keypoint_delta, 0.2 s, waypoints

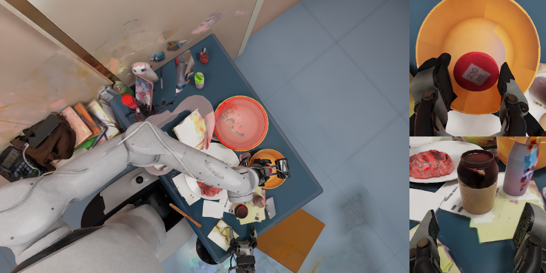R 160 899 -331, -7 5 100, 100 0 7, 92. L 250 847 -84, 59 80 11, 18 0 -98, 51. Camera 951, 0 100 6, 100 0 0

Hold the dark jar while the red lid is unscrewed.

R500500500496500499505500500 L509522500491499540506499461
